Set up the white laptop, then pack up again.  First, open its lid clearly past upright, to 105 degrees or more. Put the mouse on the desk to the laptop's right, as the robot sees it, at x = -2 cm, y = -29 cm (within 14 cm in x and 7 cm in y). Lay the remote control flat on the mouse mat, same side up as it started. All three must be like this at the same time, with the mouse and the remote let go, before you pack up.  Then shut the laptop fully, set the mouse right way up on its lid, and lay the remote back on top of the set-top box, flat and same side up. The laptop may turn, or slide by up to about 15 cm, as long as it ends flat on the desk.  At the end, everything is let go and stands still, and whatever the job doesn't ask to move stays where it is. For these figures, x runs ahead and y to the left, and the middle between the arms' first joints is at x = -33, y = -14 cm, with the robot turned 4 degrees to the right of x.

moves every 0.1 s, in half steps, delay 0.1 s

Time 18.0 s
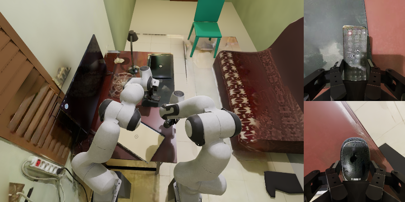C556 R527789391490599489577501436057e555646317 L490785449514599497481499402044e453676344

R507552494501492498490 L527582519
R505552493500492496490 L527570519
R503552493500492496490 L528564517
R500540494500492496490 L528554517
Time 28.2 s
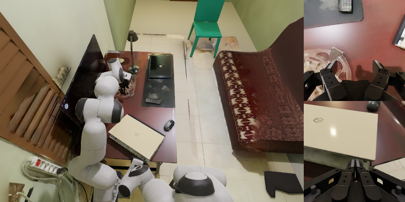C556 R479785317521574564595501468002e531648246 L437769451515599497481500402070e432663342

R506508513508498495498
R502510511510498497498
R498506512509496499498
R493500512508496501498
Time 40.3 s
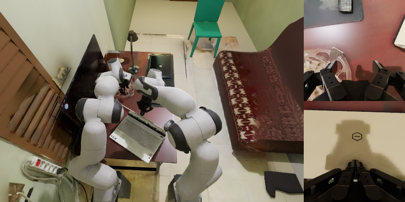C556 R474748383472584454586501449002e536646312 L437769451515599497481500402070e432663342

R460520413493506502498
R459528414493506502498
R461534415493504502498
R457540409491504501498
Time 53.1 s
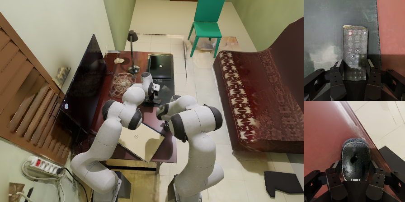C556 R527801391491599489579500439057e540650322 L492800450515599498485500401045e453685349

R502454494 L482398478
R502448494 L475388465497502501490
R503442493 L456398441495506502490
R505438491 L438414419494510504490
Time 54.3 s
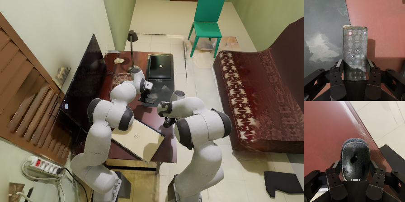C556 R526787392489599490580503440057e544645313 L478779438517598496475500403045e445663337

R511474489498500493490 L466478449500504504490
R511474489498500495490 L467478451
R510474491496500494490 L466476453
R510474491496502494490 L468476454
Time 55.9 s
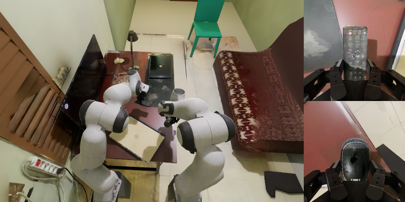C556 R527781390491599489579500439057e545643309 L471775429516599496471501404045e441656330

R503504499 L501506498
R502504501 L503508503
R501502503 L504506506
R500502504 L504504508
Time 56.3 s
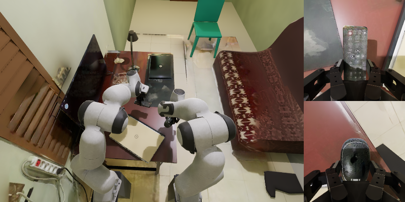C556 R528782390491599489579500439057e546642309 L471775428515599496473500404045e440654329

R500502504 L501504509
R500502504 L499504508
R500502504 L499504508
R500502504 L501504509
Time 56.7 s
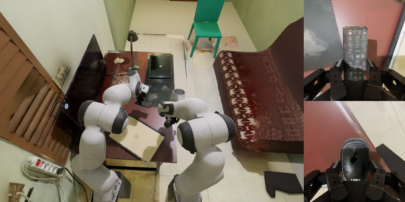C556 R528782390491599489579500439057e546642309 L471775428515599496473500404045e441654329

R500502504 L502504507
R500502504 L504504508
R500502504 L502504507
R500502504 L502504505
R500502504
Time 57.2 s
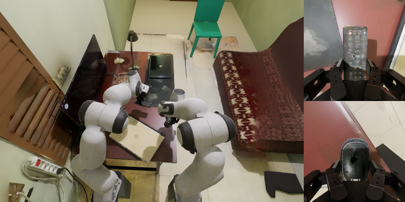C556 R528782390491599489579500439057e546642309 L471775428515599496473500404045e441655329

R500502504
R500502504
R500502504
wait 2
R489500496 L482498480498506499490
R476500489 L465498461498512499490
R463498480 L443498440498520499490
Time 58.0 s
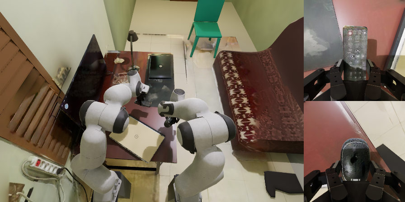C556 R528782390491599489579500439057e545643309 L471776429514599496472500404044e441655330

R450496473 L429496422499524497490
R444494466 L421490409501526498490
R458492469 L439484424501520496490
R459490466 L442482421503522497490
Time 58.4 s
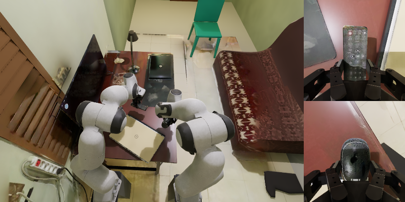C556 R522782389492599489580500439057e544643308 L462778422513599493463498407044e438653327

R459488461 L443482419504524495490
R450484456 L435486412503526497490
R458484459 L445488424503522497490
R455482455 L440488420503522497490
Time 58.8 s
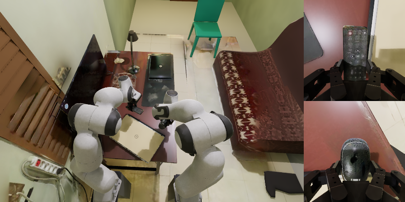C556 R516782386492599488580499439057e543642308 L454777414512599491454498411044e434648322

R455480455 L439488417504524495490
R452480452 L433488411504526495490
R460480457 L445488424504520495490
R458480457 L442486421504522495490
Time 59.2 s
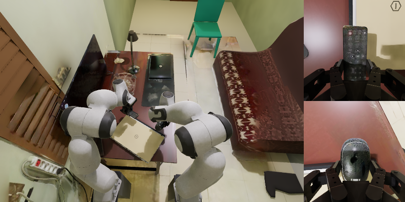C556 R510781383492599488580499439057e542642306 L446778407511599490447498415044e430645318

R457482454 L441486418504524495490
R454482453 L435488412504526495490
R463484456 L447490425504520495490
R461482456 L446490422504522495490
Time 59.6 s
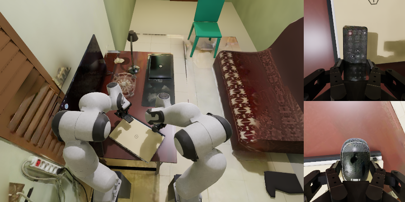C556 R503780379492599488580499440057e542641304 L436777397510599488438497422044e425642311

R459482455 L445490420504524495490
R454480453 L439490413504526495490
R462482458 L451490424504522495490
R461482456 L450490422506522496490
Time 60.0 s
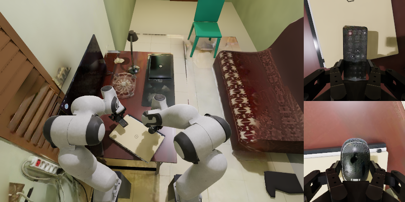C556 R496779375492599488580499440057e541641302 L428778388509599487431497428044e421640306

R461482456 L449490419507524494490
R455482453 L443492413507526494490
R464484459 L455492426505520493490
R463486456 L454490423505522493490
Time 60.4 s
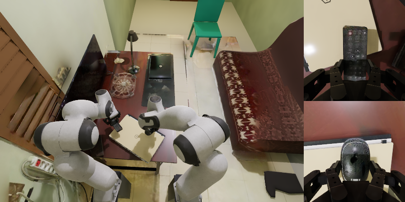C556 R491778372492599488580499440057e540641301 L420778381507599486424496435044e417639300

R461490456 L453490420507524494490
R455492453 L445492413505526493490
R464492459 L460492425505520493490
R469502463 L458492423505522491490
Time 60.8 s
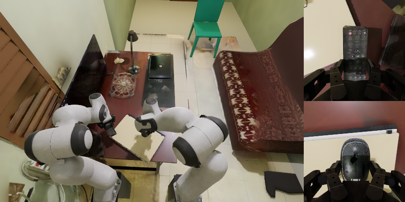C556 R484778368492599489580499440057e539641300 L410778371506599485418496443044e412637293

R474512467 L457492420505524493490
R476522468 L451494413505526493490
R481522471 L466494425505522493490
R484530475 L467502424503524491490
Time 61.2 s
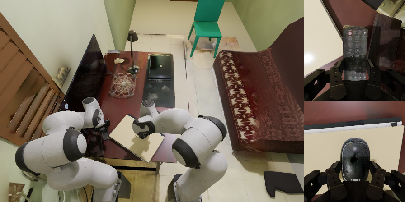C556 R480779365492599489580500440057e538641300 L401778363504599485413496451044e409637285

R487534478 L465508421503528493490
R488538481 L459516416503532493490
R490538481 L464540425503524493490
R490536481 L476560438505516491490
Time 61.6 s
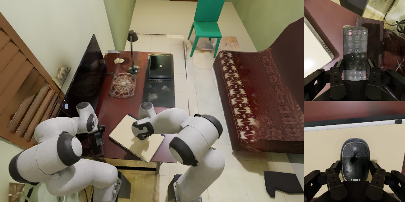C556 R479783364493599490580500441057e535642302 L392780354503599483408496462044e407637280

R492524482 L495556457507510494490
R491520484497504503490 L503558469503506497490
R491518484497504503490 L506558479501506498490
R489518485499504504490 L504556484501506498490
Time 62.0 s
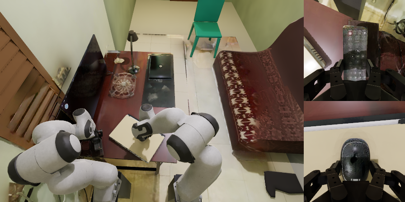C556 R479788364494599490580499441057e533643305 L390786349505599486407499464044e406638282

R489522485498504506490 L505556487499506497490
R489516485498504506490 L509542488
R490512486498504506490 L511530489
R492506486 L510518491
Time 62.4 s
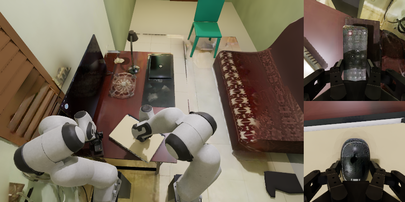C556 R479790363494599490580499440057e532644306 L389791348504599486406499466044e407638289

R492502486 L509512493
R492500486499502504520 L508508495501502496525
R492500486497502503520 L508508495501502496525
R494500487499502504520 L508508495501500498525
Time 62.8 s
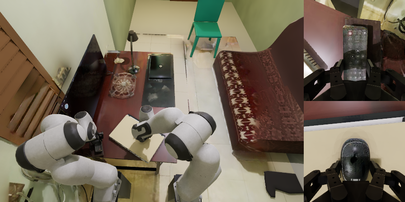C556 R478791363493599490580499439060e532644306 L389792348504599485406499466048e408638291

R497500490499500502514 L507508494501500498518
R501500492 L505506493500500500507
R502500494 L502504494
R503498497
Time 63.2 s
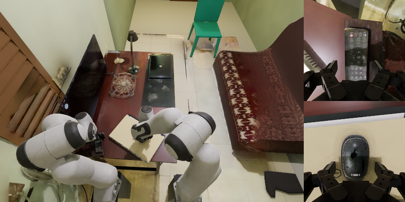C556 R477791362492599489579500439077e531644306 L390793348505599486406500467069e408638292

R503496499
R502496501
R502496501
R502496501
R502496501
R502474501 L499474502
R504452501 L499452504
R507418503 L502414505
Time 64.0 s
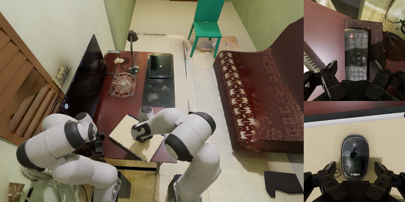C556 R477790362491599490579501439077e532644305 L390793347505599485405500467070e408638291

R513390500 L507378509
R528374500 L526356512
R540368500 L538346512504496500500
R549386499 L543362505506496500500
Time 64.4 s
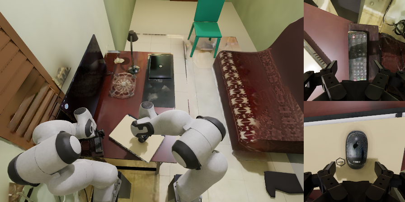C556 R477776362489599489580502440077e539640297 L392782349505598483405500468070e406638277

R556406499500502494500 L540384500506496502500
R548446499501502492500 L526422495503496503500
R539476499500502489500 L512452490
R530496500500500489500 L504472489
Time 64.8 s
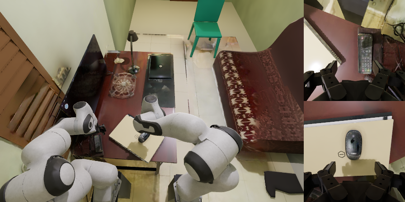C556 R480762362487599489580504440077e547637287 L398767351506599486405501469070e406641260

R525506503500500489500 L500482489
R521506506500502489500 L500484489
R521504508500502489500 L500484489
R517504506499502491500 L499484491
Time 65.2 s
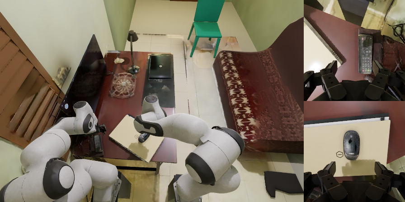C556 R482761361489599489580503440077e548637286 L399767350505599485405500468070e406642258

R511502506 L498484495
R504500506 L496488499
R498500506 L496494499
R496498505
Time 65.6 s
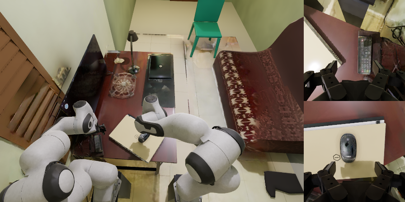C556 R484762361491599489579500439077e548637286 L399764349505599485406500467070e406642256

R494498504
R494500504 L499506497
R497502503 L499506497
R497504501 L499506497
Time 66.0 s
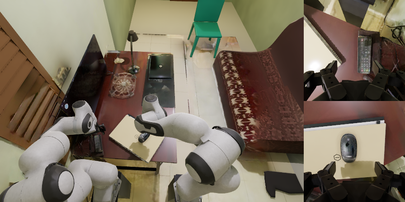C556 R484761362492599489579500439077e548637286 L398764349505599486406500466070e406643255

R498504499 L499506497
L500506500
L500504500
hold
